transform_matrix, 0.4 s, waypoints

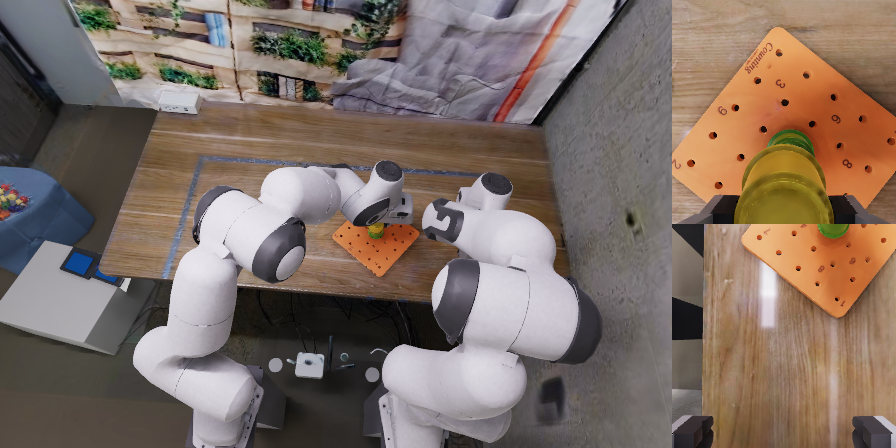R 429 -359 175, 0 0 -100, 100 -1 0, 76. L 495 -129 105, 1 1 -100, 0 -100 -1, 45. Camera -104 -27 1222, 47 2 -88, 7 -100 2
right matrix: 0.007 1.000 0.004 0.429 1.000 -0.007 0.005 -0.359 0.005 0.004 -1.000 0.175; gripper: 0.076
left matrix: 1.000 0.002 0.009 0.495 0.001 -1.000 0.006 -0.129 0.009 -0.006 -1.000 0.105; gripper: 0.045

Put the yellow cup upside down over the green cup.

right matrix: 0.008 1.000 0.002 0.431 1.000 -0.008 0.005 -0.359 0.005 0.002 -1.000 0.174; gripper: 0.078
left matrix: 1.000 0.003 0.003 0.501 0.003 -1.000 -0.002 -0.134 0.003 0.002 -1.000 0.094; gripper: 0.037
